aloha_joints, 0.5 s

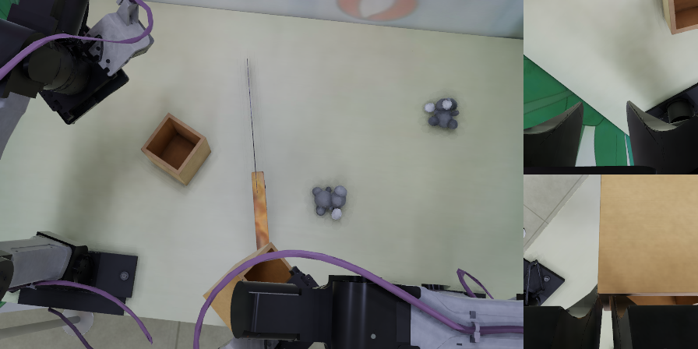R joints 93 76 83 -77 -7 -44, -8 -58 221, -13 33 -93, 69 71 16, 7. L joints -14 83 95 -87 -2 33, 247 273 243, 26 -3 -97, -71 -69 -17, 41. Camera 11 -20 978, 20 2 -98, 11 -99 0
[-0.246, 1.444, 1.657, -1.517, -0.035, 0.572, 0.48, 1.620, 1.333, 1.453, -1.347, -0.116, -0.760, 0.08]

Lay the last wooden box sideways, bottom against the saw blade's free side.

[-0.480, 1.444, 1.545, -1.531, -0.138, 0.765, 0.46, 0.880, 0.993, 1.200, -1.488, -0.529, -1.072, 0.00]
